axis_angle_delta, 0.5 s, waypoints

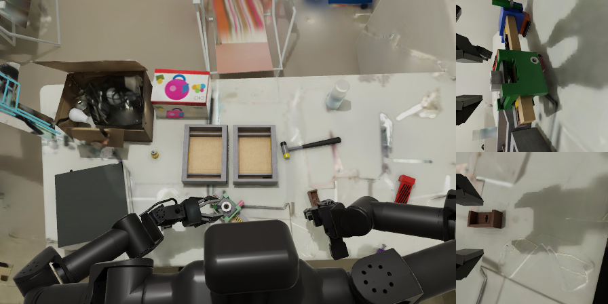R 246 -267 87, 31 -3 -95, -22 97 -10, 56. L 256 70 123, 19 -85 -48, 98 22 1, 41. Camera 36 23 1308, 33 0 -94, -3 -100 -1

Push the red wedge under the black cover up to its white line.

right position: 2.0 -19.2 -1.4; rotation: 0.09 -0.53 -0.84 25.4; gripper: 5.5
left rotation: 0.53 -0.53 0.66 0.1; gripper: 4.1
